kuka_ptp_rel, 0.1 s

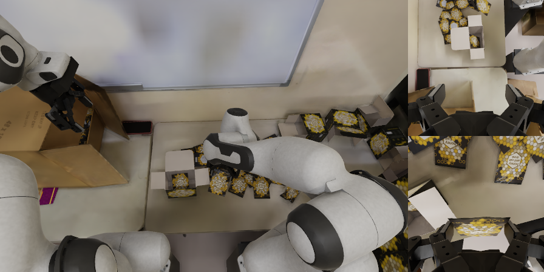R joints 29 -17 -10 -155 11 125 -12, 303 -82 172, -27 12 -95, -36 -93 -1, 71. L joints 0 -30 19 -107 -7 73 61, 325 332 561, -1 -30 -96, -100 2 1, 85. Camera -102 11 1097, 55 -3 -84, -4 -100 1

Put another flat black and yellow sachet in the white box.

R: PTP_REL {A1 1.55, A2 -0.32, A3 2.80, A4 0.83, A5 -1.45, A6 1.63, A7 1.64}
R: GRIP(57.6)
